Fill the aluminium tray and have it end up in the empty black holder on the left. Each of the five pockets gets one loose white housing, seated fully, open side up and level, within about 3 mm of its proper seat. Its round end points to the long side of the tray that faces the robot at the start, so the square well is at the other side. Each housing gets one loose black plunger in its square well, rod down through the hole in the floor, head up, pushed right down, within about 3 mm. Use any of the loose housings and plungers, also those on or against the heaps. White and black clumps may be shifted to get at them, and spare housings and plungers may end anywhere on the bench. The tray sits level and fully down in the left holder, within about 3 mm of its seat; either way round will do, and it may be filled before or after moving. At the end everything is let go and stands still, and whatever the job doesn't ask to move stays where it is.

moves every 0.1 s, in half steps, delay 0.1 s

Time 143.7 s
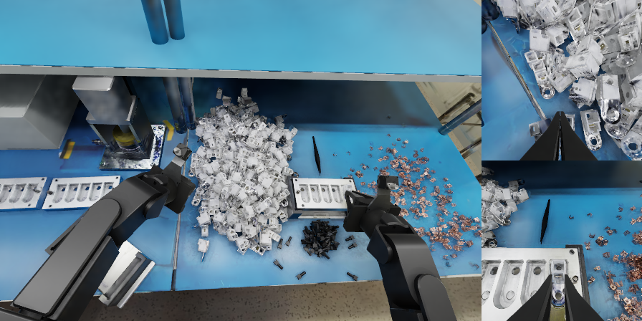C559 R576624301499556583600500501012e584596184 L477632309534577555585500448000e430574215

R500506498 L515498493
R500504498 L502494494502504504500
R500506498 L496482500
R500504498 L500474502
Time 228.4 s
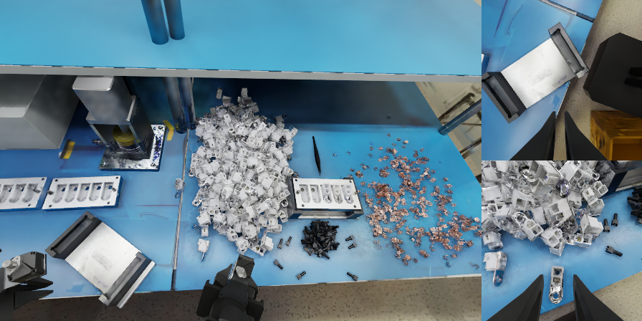C559 R509629259522571567595500469031e555606189 L432608250531594513540500409009e366553186

R504494506
R502494504
R502496504
R500496502
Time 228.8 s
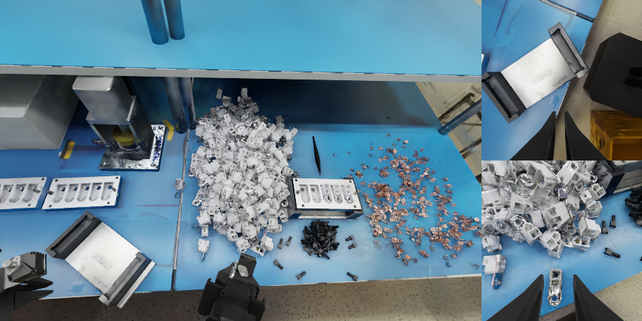C559 R509628259522571567595500469031e555605189 L432608250531594513540500409009e366553186

hold
hold
R498504502
R498506502
R498518502498506500500
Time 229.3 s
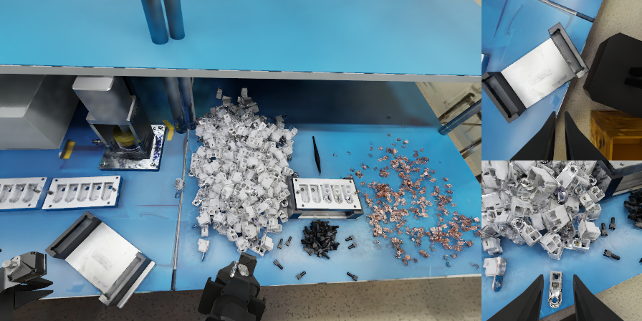C559 R509628260522570568595500468031e553606188 L432608250531594513540500409009e366553186

R498526504498508502500e468520474
R494532500496506502500e466524468
R497542488494506502500
R503540488
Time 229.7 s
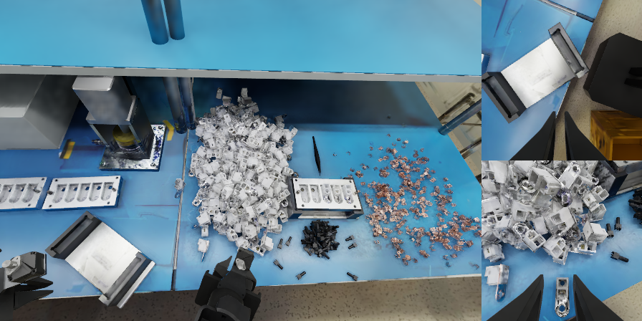C559 R508630262524569568593502465031e549608186 L432608250531594513540500409009e366553186

R503534490
R501526490
R499524488e491512477
R501518490e493510480
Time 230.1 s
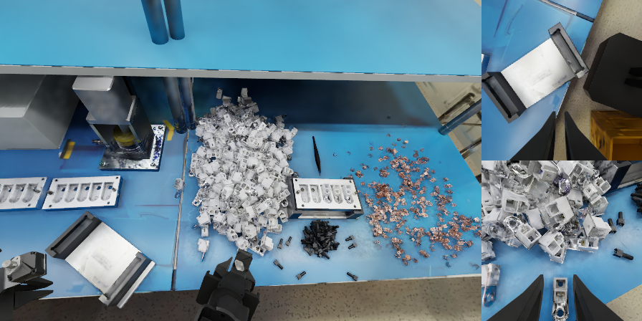C559 R508633262525569568593501465031e548609184 L432608250531594513540500409009e366553186

R501514488
R503510492498500500477
R503510492498500500477
R501510490496500500490
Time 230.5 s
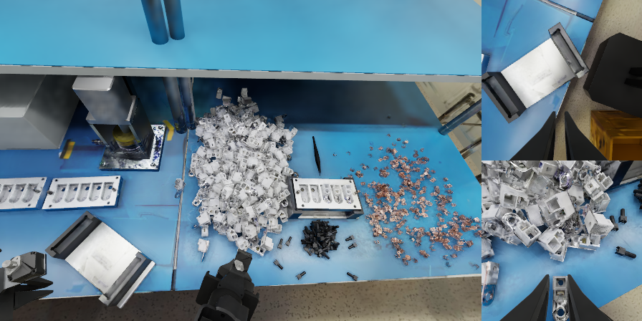C559 R509634262525569567593501464014e547610183 L432608250531594513540500409009e366553186

R501510492496500500495
R501510492498500500495
R500508494498500500495
R500502494
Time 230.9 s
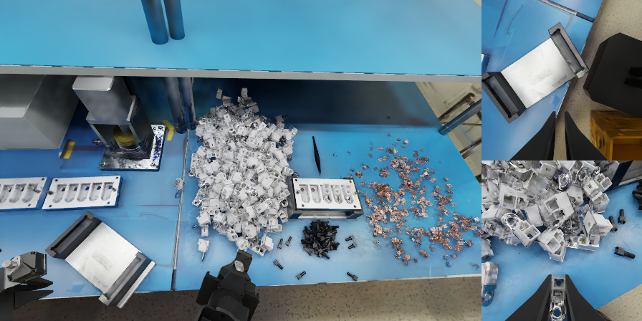C559 R508634262526569567593501464014e547610183 L432608250531594513540500409009e366553186

R500496494
R502480496
R504464502
R503442512506496500490
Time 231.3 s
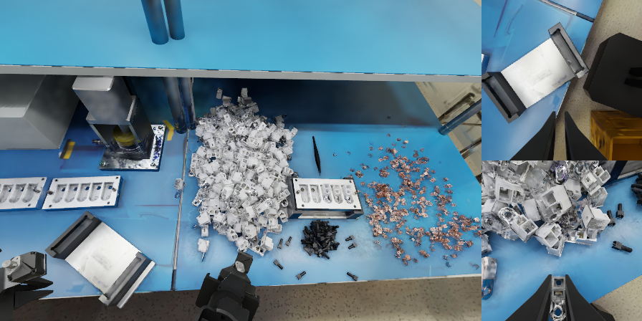C559 R508634260526573564593500463013e547610183 L432608250531594513540500409009e366553186

R512424523510494499490e521488521
R525402540514490499490e532482524
R533400542514490503490
R554396556516490501490
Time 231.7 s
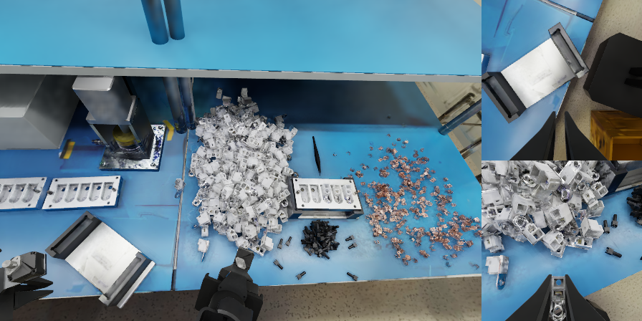C559 R509625261522574564595499469013e551608185 L432608250531594513540500409009e366553186

R562400562516488501490
R564414562516490501490
R564426558516490501490
R551442546514492499490
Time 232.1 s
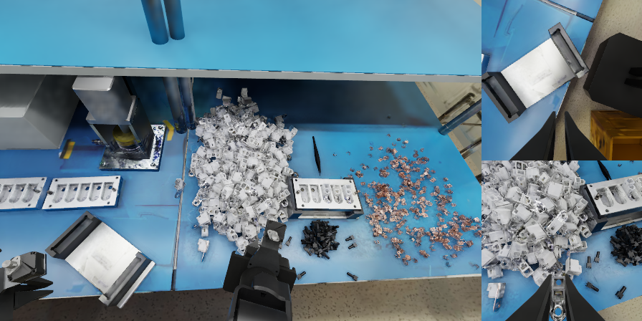C559 R520613271514571569598501479013e563602190 L432608250531594513540500409009e366553186

R557446548514494499490e542478509
R555452554512490501490
R561454550514496499490
R567460553512496497490
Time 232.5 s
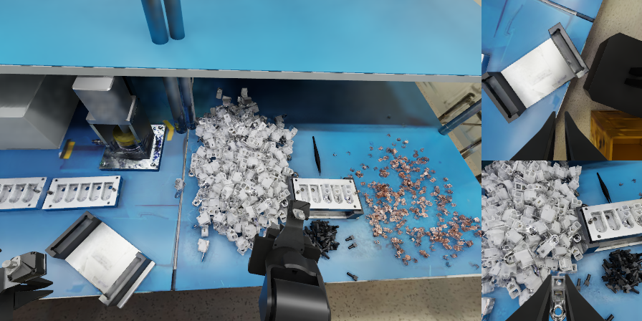C559 R527610278509568572599502485013e569600191 L432608250531594513540500409009e366553186

R564472556510492499490
R569476553510498495490
R575482551508500495490
R567488555508494499490
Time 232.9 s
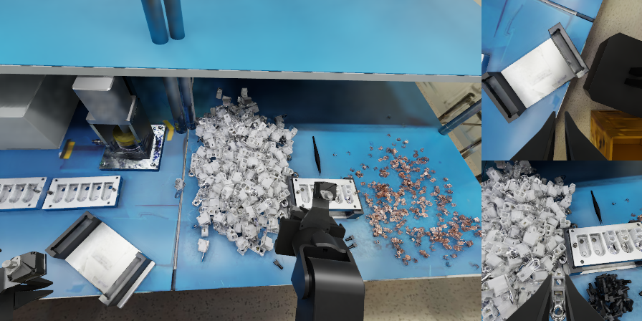C559 R536608287503565576600503493013e577596191 L432608250531594513540500409009e366553186

R571486551508498497490
R577490551508498495490
R567492553510494497490
R569494549508498497490
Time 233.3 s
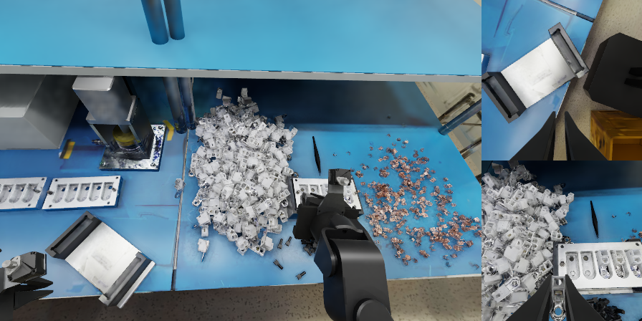C559 R544610294499562578600503499013e582593191 L432608250531594513540500409009e366553186

R563496542506502496490
R550492537506502496490
R540492531
R540488529506500498490
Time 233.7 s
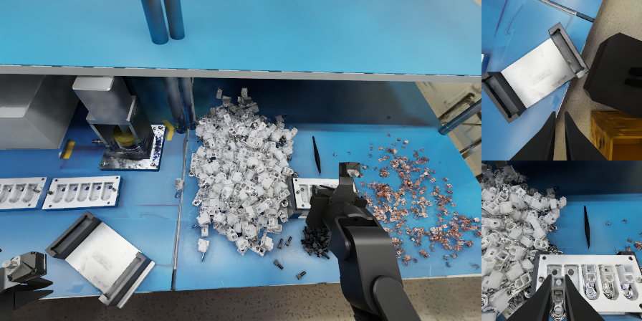C559 R552614300498561580600501502013e584590192 L432608250531594513540500409009e366553186

R536482524506500498490
R533484520504504496490
R523484520506502498490
R517488517506502498490
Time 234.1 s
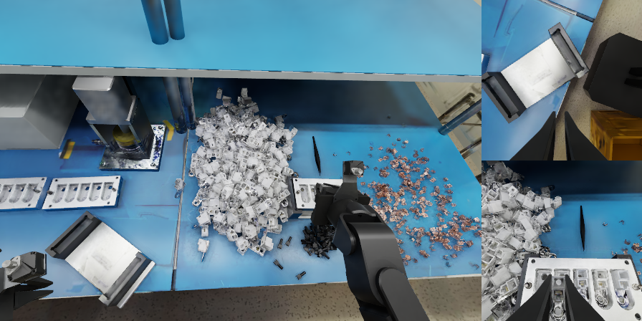C559 R555616302497560580600501503013e585590192 L432608250531594513540500409009e366553186

R515488515
R509488515
R505486512
R505482512
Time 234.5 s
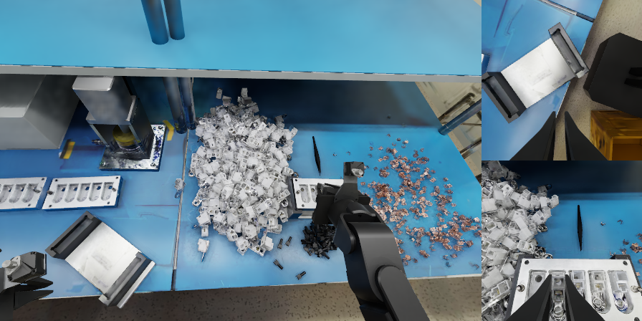C559 R556618302499560580600501501013e585590192 L432608250531594513540500409009e366553186

R503480512
R503480510
R503480510
R503480510
R503480510
R501486508
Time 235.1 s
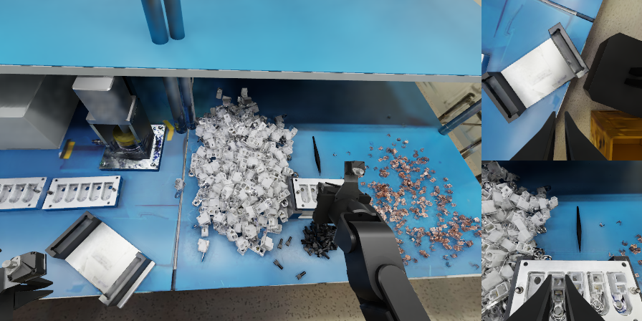C559 R556616303499559581600501501013e585589193 L432608250531594513540500409009e366553186

R500492504
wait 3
R498502500
R496504502
R496510502
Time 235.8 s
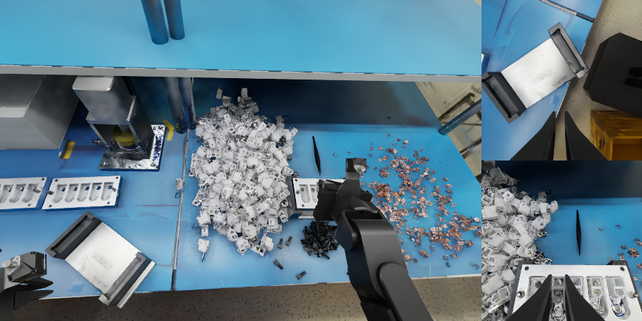C559 R556615304499558581600501501013e585589193 L432608250531594513540500409009e366553186

R498514504
R496516504
R490514503
R488508501
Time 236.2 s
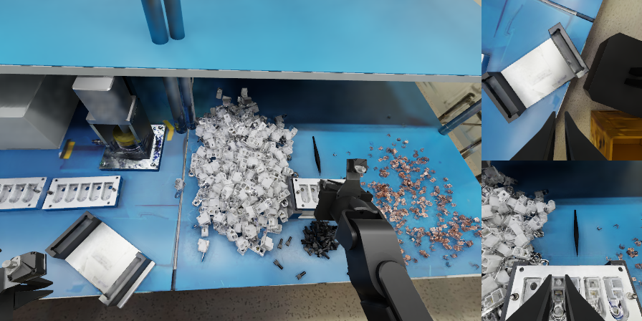C559 R558617305500558581600500500013e585589193 L432608250531594513540500409009e366553186

R488506499
R490504499
R490504499
R490504499
R490504499
R494504500
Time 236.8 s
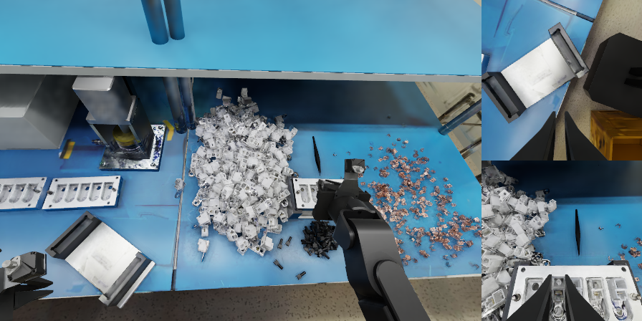C559 R556617305499558581600501501013e584589193 L432608250531594513540500409009e366553186

R496504500
hold
hold
hold
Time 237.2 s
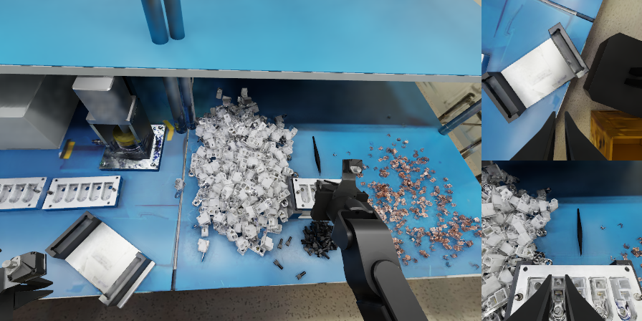C559 R556618305499558581600500501013e584589194 L432608250531594513540500409009e366553186

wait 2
R500504498
R500506498
R498510496
R496514494
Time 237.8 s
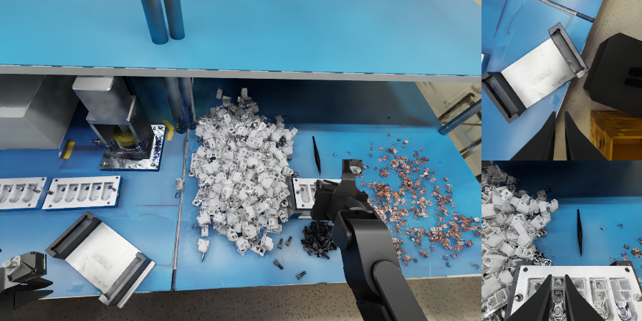C559 R556618305499558582600500501013e584589194 L432608250531594513540500409009e366553186

R496516494
R498520494
R501522492
R501524492
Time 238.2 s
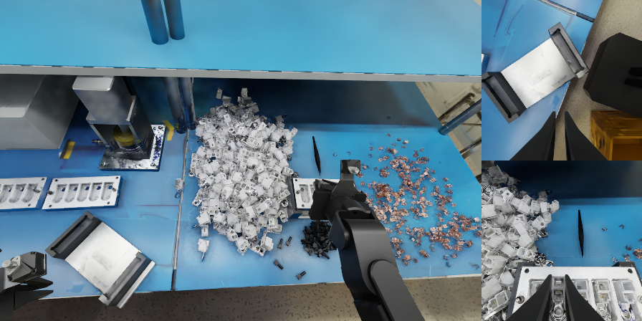C559 R555618305499557582600501501013e583590194 L432608250531594513540500409009e366553186

R501526492
R501528490
R501526490
R501522490
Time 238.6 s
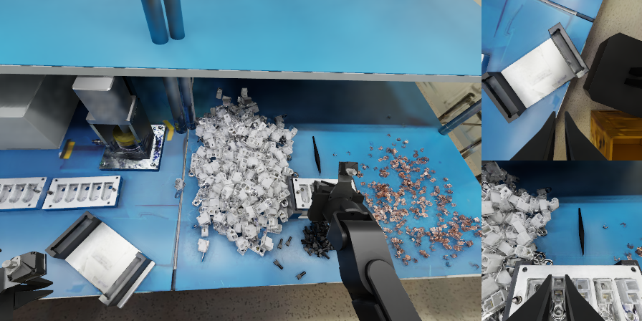C559 R555620305499557582600500501013e583590194 L432608250531594513540500409009e366553186

R501518492
R499518492
R499518492
R501518492
R499518492
R500500500500500500490
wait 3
R502498500
R504494500
R504494496
R504494494
R505492492498500502490
R505494490
R507498492
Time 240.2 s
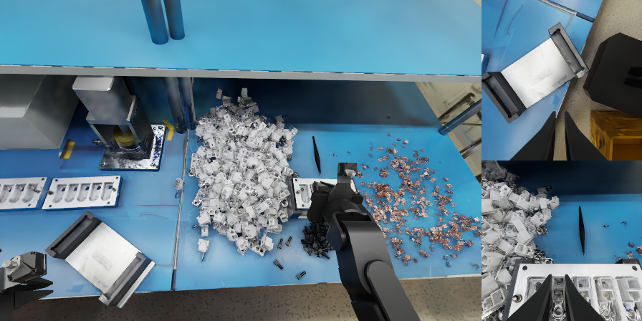C559 R555620305499558582600500501013e583590193 L432608250531594513540500409009e366553186

R509500493
R506498496
R502502498
R504506498
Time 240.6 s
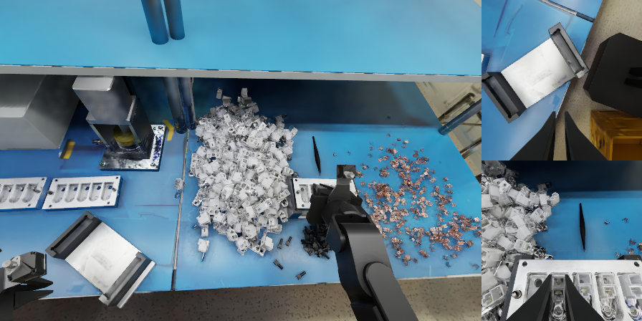C559 R555622304499558581600500501013e583591193 L432608250531594513540500409009e366553186

R502508496
R504510496
R504512496
R504512496
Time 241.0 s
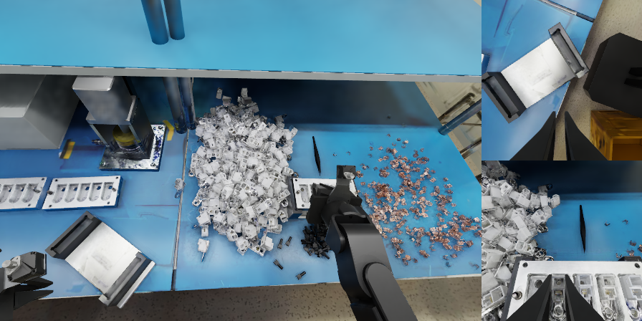C559 R555621304499557582600500501013e583591193 L432608250531594513540500409009e366553186

R504512496
R504512494
R504512494
R504512496
R504510496
R504510494
R504510496
R506508494
R508508495
R509506493
R509508491
R509508491
R509508489
R511508489498500502514
R509508489496500502512
R511506491496500500509
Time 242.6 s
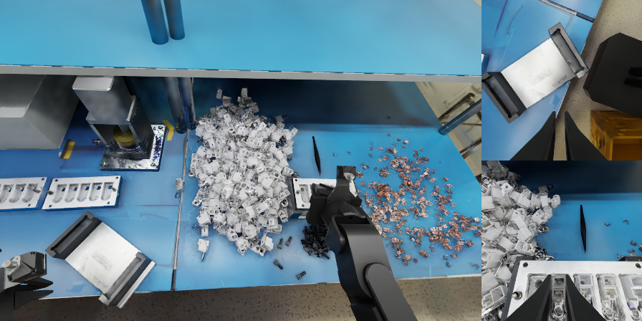C559 R555624303498558581600501502023e583591192 L432608250531594513540500409009e366553186

R510490501
R512490501
R510490503
R512484503
R514480505
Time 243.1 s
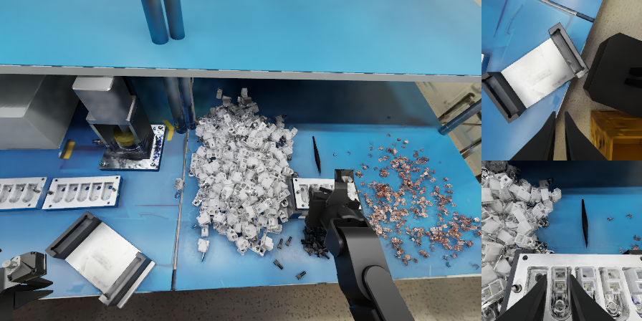C559 R555624303498558581600501502023e583591192 L432608250531594513540500409009e366553186

R512474505
R510468505
R508466505
R508466505
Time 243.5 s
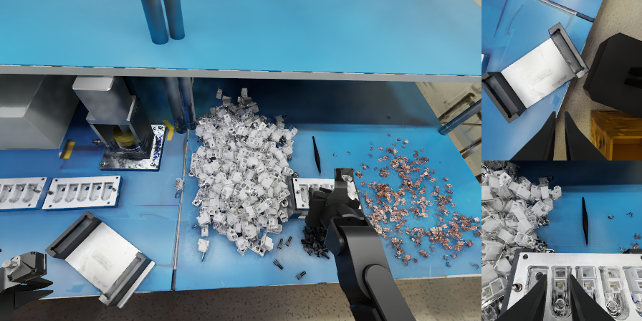C559 R554624303498560580600501502023e583591192 L432608250531594513540500409009e366553186

R508462507506500500500
R508456507508500501500
R498446504506498498500
R492436501506498496500
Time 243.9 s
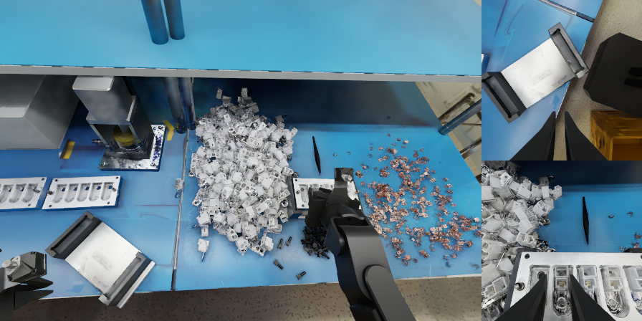C559 R554623302497562579600502502023e583591192 L432608250531594513540500409009e366553186

R482434499505490488510
R476438496499484482510
R478440501496478476509
R478440505496474474504
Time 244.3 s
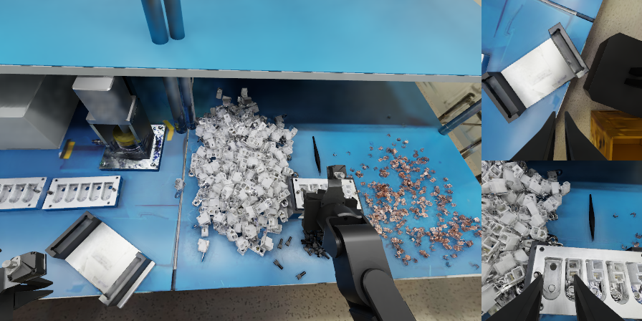C559 R548619299497567574599493511034e584588194 L432608250531594513540500409009e366553186

R486444503494474472500
R484450499492474473500
R484452499494472474500
R484452501494472474500
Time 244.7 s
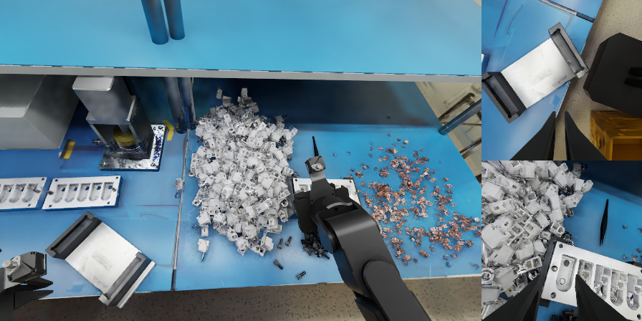C559 R543616297496576565592478532035e586582200 L432608250531594513540500409009e366553186

R484454499494472476500
R484456501493470478500
R488460499491470477500
R490462499489472479500
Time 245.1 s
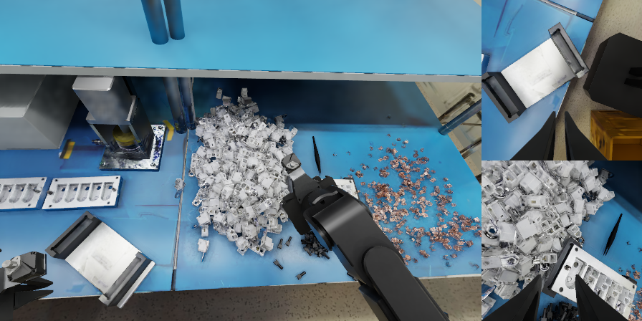C559 R537612295495582557578468554035e587575205 L432608250531594513540500409009e366553186

R492468499489474479500
R496474500489474481500
R492476497487472483500
R490474499487470483500
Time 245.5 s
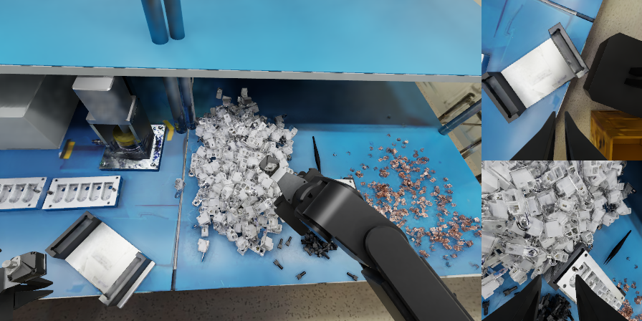C559 R533610293495589546559466573035e586568211 L432608250531594513540500409009e366553186

R486472501489470485500
R482474501489470485500
R472478498487468487500
R470478498487468489500
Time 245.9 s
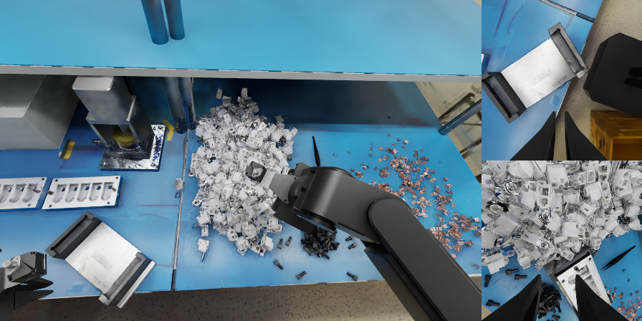C559 R529608291495594534536470589035e583561216 L432608250531594513540500409009e366553186

R476478500489468489500
R478480499489468489500
R478482499487470491500
R476482500486468493500e464444534
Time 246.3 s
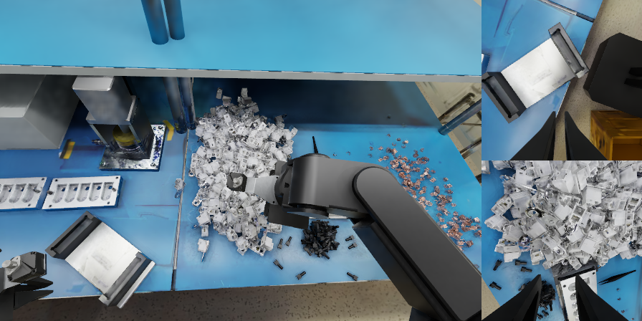C559 R524607289495597523513478597035e577555221 L432608250531594513540500409009e366553186

R476484500488468493500e460442533
R482482501489468491500
R474492498488474495500
R472496500492480497500
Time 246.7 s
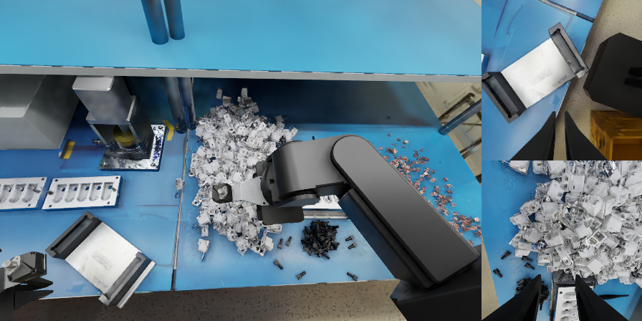C559 R518607286495599510486490598035e569547227 L432608250531594513540500409009e366553186

R484494501498488498500
R494496506
R496500506502498498500
R492504503e490486505
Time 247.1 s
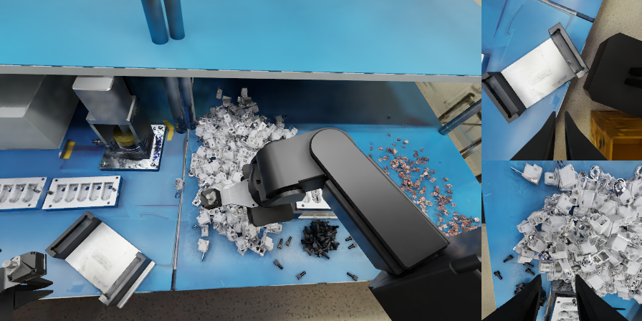C559 R515609286495600507481492598035e564546229 L432608250531594513540500409009e366553186

R490504503e492486505
R498496506
R495492508
R493496508
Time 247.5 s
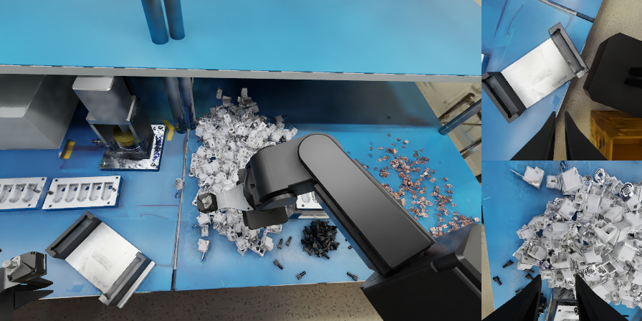C559 R513612285495600506480493598035e562546230 L432608250531594513540500409009e366553186

R496496506
R498494504
R502492504
R502492504
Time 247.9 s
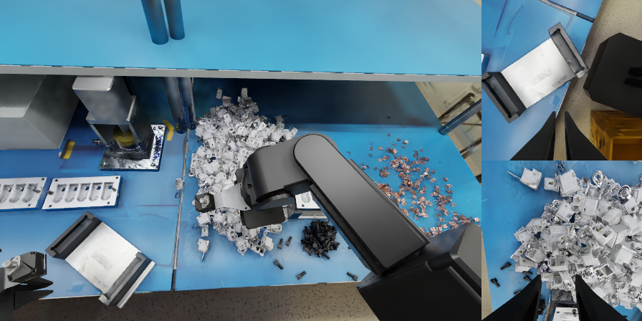C559 R513612285496600507480492598035e561546230 L432608250531594513540500409009e366553186

R502492504
R502492504
R502494502
R500494502
R502494502
R502494502
R500494502
R498494502
R498496500
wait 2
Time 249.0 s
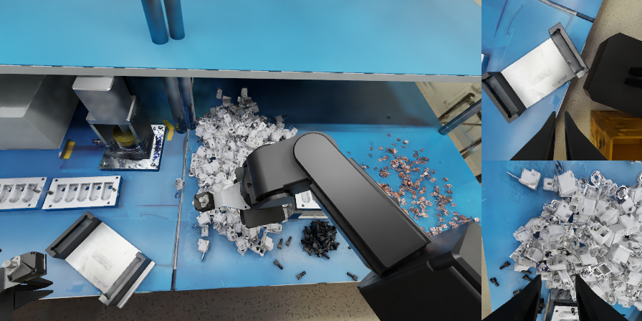C559 R512611285495600507479492597035e561546230 L432608250531594513540500409009e366553186

hold
hold
R500502500500498502500
R500504500
R504508498502496500500
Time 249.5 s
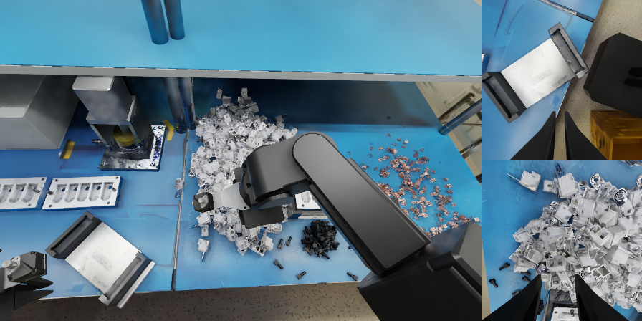C559 R512612286495600508479491597035e561546230 L432608250531594513540500409009e366553186

R504512498502492502500
R504510496
R508512497500498500500
R506516494500496502500
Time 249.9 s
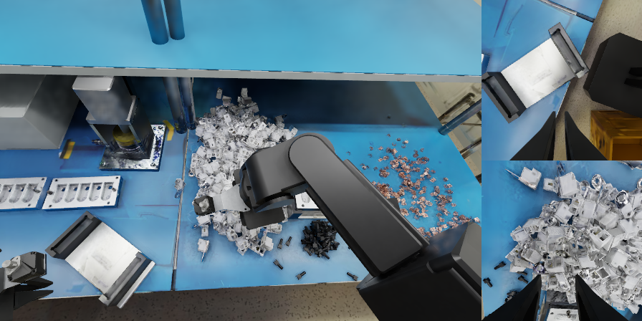C559 R512612286495599510474489596035e561545230 L432608250531594513540500409009e366553186

R507516492e506494500
R509516493e506492500
R516512497500498498500
R510498505
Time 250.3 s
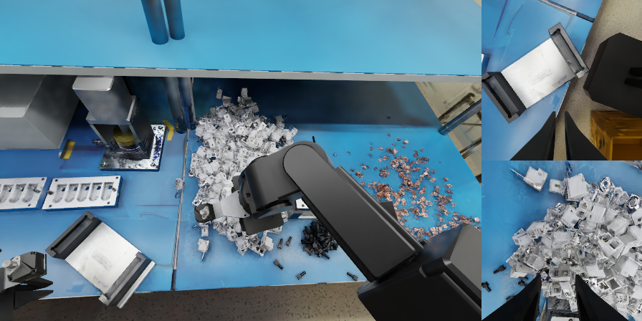C559 R512616284494599509472490595035e562545230 L432608250531594513540500409009e366553186

R510498503
R510498501
R510498501
R510500503
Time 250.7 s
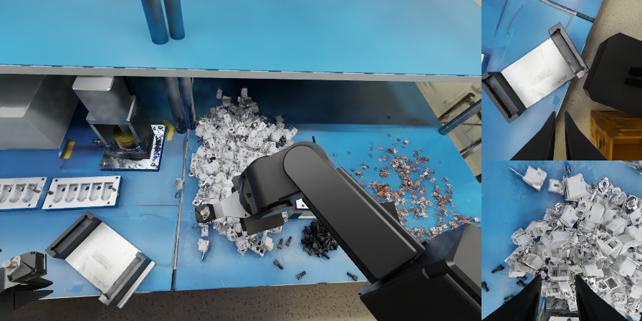C559 R512615285493599510472489595035e562545230 L432608250531594513540500409009e366553186

R506500502
R504500502
R504500502
hold
R504500502
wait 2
R500500500
R498502500
R496504500
R496506500
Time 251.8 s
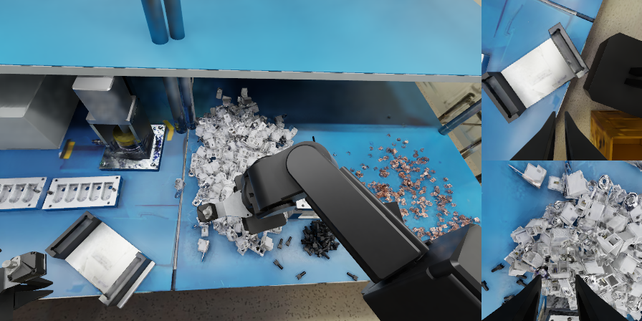C559 R513615285493599510472489595035e563545230 L432608250531594513540500409009e366553186

R496510498
R494512498
R494518498e488496505
R494520498e486494505
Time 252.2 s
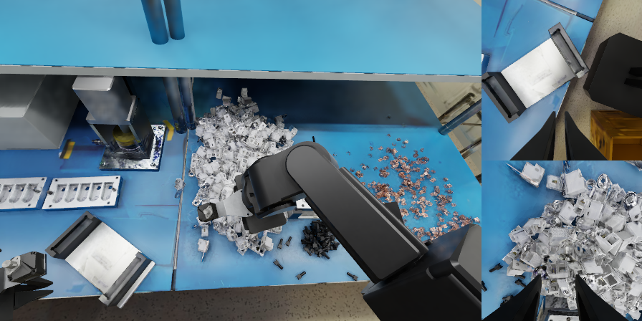C559 R512616285492599510472488595035e562545230 L432608250531594513540500409009e366553186

R500520498
R496514500
R496512500
R496512498
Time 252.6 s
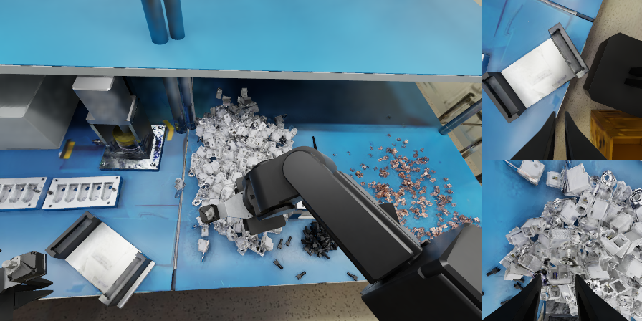C559 R513618285493599510472488595035e562544230 L432608250531594513540500409009e366553186

R494512498
R492510495
R492508495498498498477
R490508495498498500477
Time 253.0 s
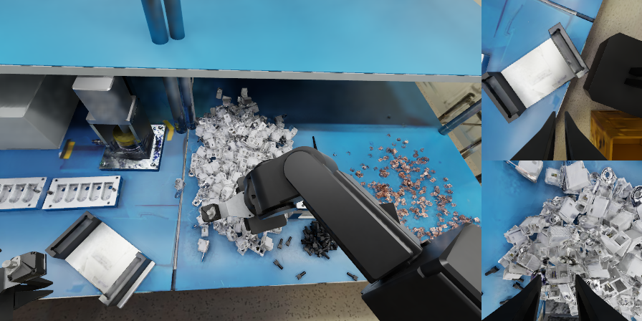C559 R514619286493599510473488595024e562544230 L432608250531594513540500409009e366553186

R490508497498498498488
R490508495498498498490
R490506495498498500490
R490504495498498502490
